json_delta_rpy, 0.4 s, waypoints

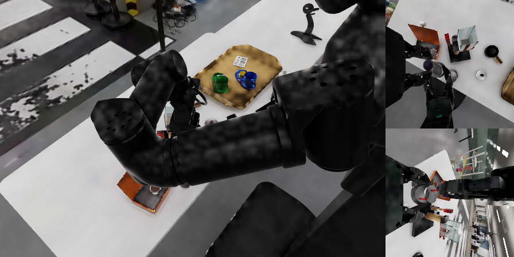R 324 134 107, 67 64 -39, 69 -72 -1, 56. L 338 154 170, 0 -1 -100, -88 -47 0, 39. Camera 5 535 918, 38 -48 -79, -78 -62 0

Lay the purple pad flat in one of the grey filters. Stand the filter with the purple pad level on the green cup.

{"right": {"position": {"x": 0.2, "y": 0.0, "z": 0.1}, "grip": 0.16}, "left": {"position": {"x": -12.6, "y": -21.8, "z": -17.4}, "rotation": {"roll": 0.3, "pitch": -0.6, "yaw": -0.3}, "grip": 0.00}}
